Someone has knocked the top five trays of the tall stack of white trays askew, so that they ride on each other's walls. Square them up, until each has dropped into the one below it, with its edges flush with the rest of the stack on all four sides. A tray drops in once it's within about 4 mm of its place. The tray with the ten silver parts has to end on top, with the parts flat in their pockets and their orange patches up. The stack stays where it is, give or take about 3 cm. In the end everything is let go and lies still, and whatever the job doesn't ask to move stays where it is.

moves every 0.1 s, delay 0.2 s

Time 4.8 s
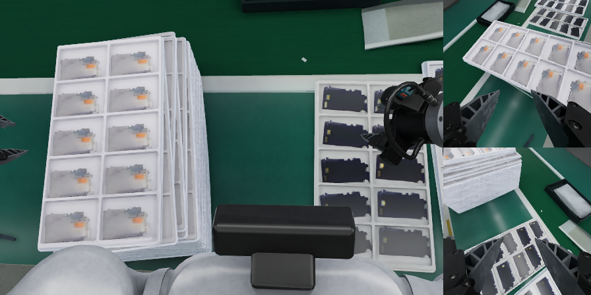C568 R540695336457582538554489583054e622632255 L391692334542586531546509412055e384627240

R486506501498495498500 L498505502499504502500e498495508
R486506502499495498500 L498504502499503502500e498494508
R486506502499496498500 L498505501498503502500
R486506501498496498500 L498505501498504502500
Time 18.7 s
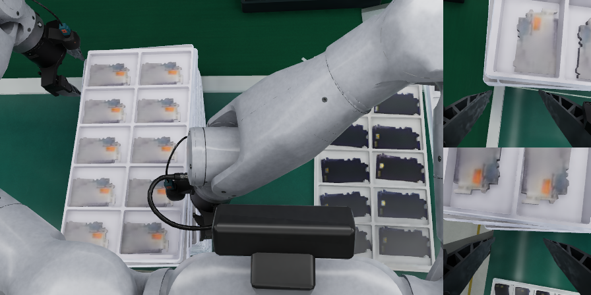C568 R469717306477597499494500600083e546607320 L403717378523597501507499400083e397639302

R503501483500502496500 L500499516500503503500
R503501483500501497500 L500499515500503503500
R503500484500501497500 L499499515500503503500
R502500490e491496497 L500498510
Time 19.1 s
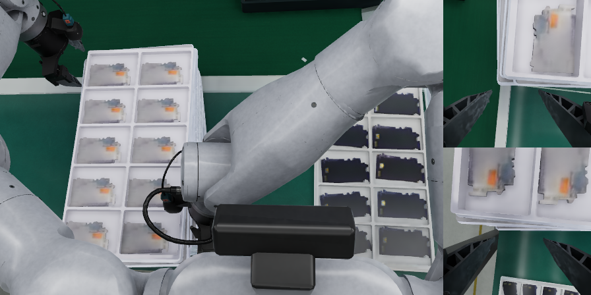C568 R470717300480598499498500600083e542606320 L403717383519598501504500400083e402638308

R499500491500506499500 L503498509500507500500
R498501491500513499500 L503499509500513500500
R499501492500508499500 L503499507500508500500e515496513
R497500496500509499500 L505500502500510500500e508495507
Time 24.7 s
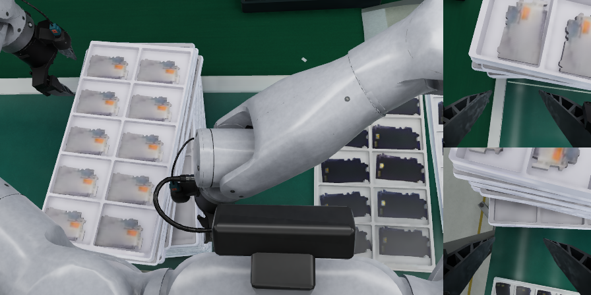C568 R471717306475597498493500600083e554616323 L399717377524597502507500400083e398629304

R501500516 L498498486
R501501515 L499498485501500498500
R501501514500500500500 L499499485
R502501513e499492498 L498499485
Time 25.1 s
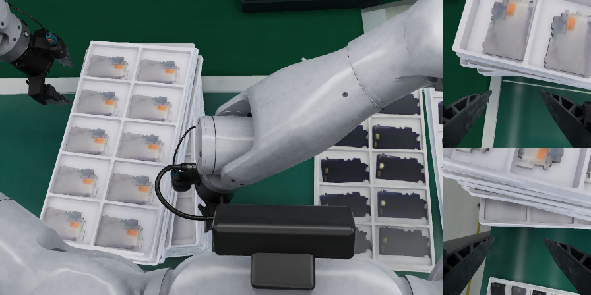C568 R471717310475597498493500600083e553612322 L398717372524597502507500400083e395627300

R501501514500500501500e498491497 L499499486
R501500515 L499499486500500498500
R502501509 L500499492
R502501508 L499499492
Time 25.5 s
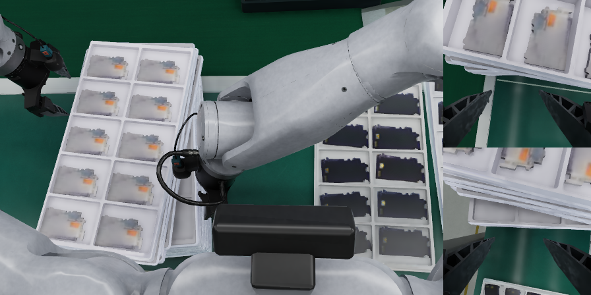C568 R471717315473596498493501600083e552610321 L397717366526597502507500400083e391626294

R502501510 L499498488
R501501514 L498499485
R501501514 L499499485
R501501513 L499499486
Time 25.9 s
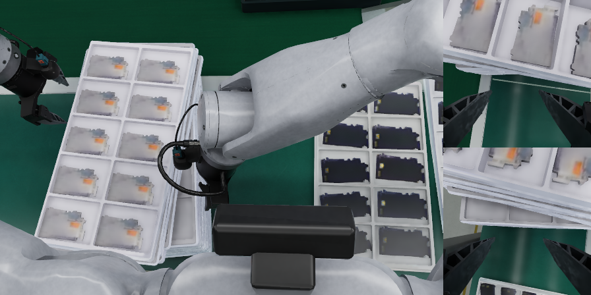C568 R471717319473596498493500600083e552610321 L397717362526596502507500400083e388626290

R501501513 L499499486
R501501513 L499499486
R501501513 L499499485
R501501508 L500499491
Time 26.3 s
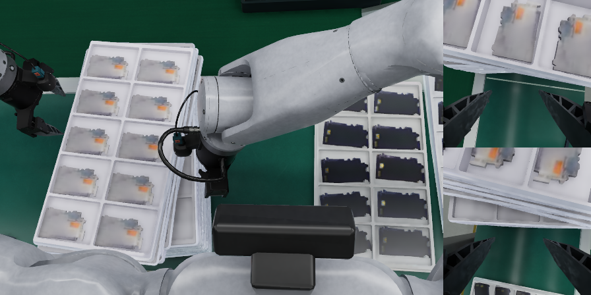C568 R471717325473596498493500600083e552610321 L396717356526596502507500400083e386627283

R501501508 L500499491
R502501510 L499499488
R502501513 L499499486
R502502513 L499499486
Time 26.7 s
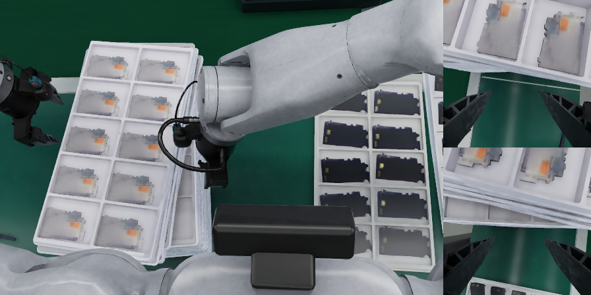C568 R470716329473596498493500600083e552610321 L395717351526596502507500400083e384628278

R501502513 L499499486
R502502513 L499498486
R502502512 L500498487
R502502512 L500498487
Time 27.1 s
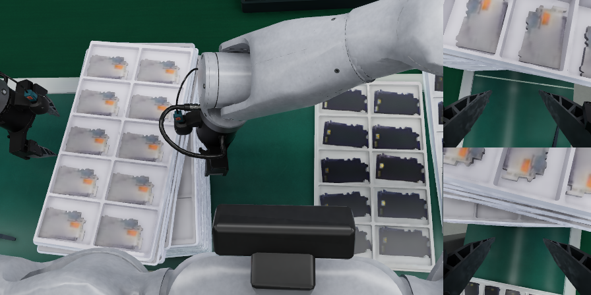C568 R471716334473596498493500600083e551610321 L394718345526596501507499400083e382630271

R502501507 L500498492
R502502507 L500499493
R502502509 L499499489
R502502512 L498499486
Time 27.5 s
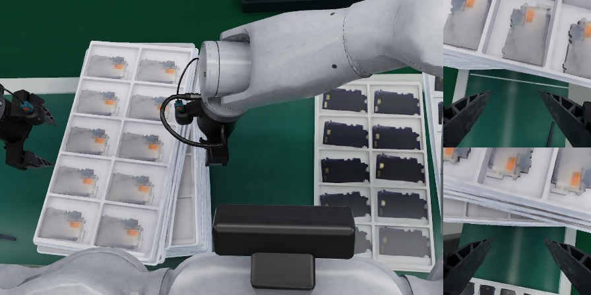C568 R471716338473596498493500600083e550610322 L393717340527596501507500400083e381633265

R501502511 L499498487
R502502511 L499498487
R502502511 L499499487
R502502511 L498499487
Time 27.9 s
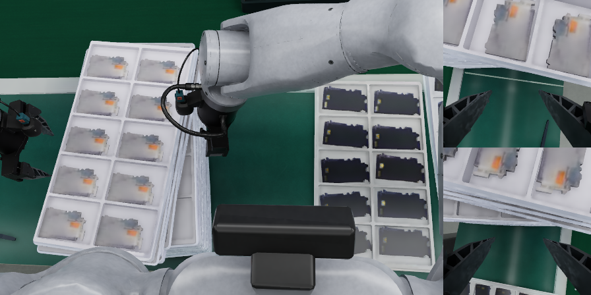C568 R471716343473596498493500600083e549611322 L392717335526596501507499400083e381635260

R502502511 L499498487
R502502507 L500498492
R501502507 L501499492
R501502509 L500499488
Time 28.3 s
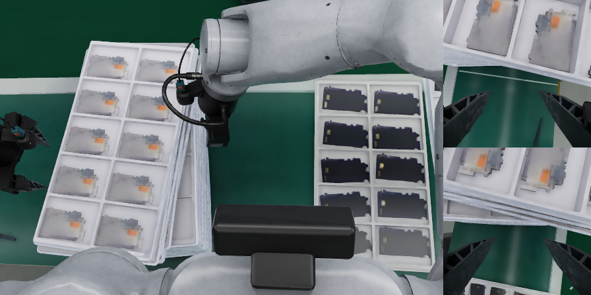C568 R471716347473596498493500600083e548612322 L391717329527596501507499400083e382638253

R501502511 L501499486
R501502511 L501499486
R501502511 L501500485e503496485
R501502510 L501500487e502493487
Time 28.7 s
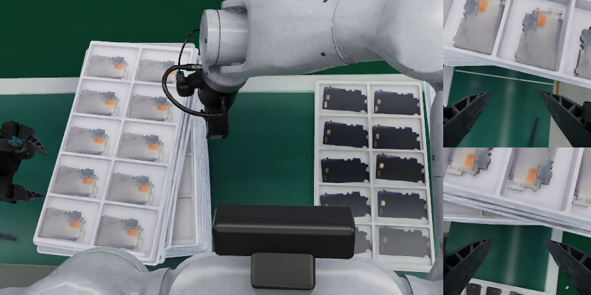C568 R471716351473596498493500600083e547612322 L391717324527596502507500400083e382640248

R500502509 L506500489
R498503509 L512500492
R497503510 L514500493
R497502508 L512499494
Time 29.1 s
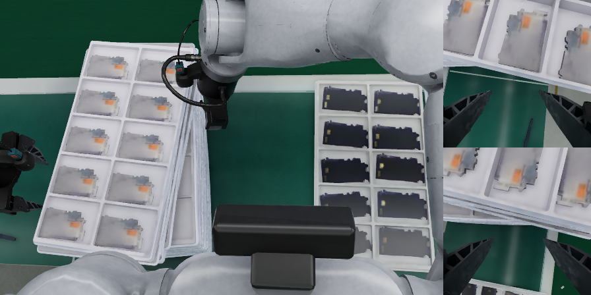C568 R470716356473596498493500600083e545614322 L392717320527596502507500400083e383639244

R497502506 L512499497e500491496
R496502504 L513499498e500489498
R496503504 L514500496
R497503503 L514500498
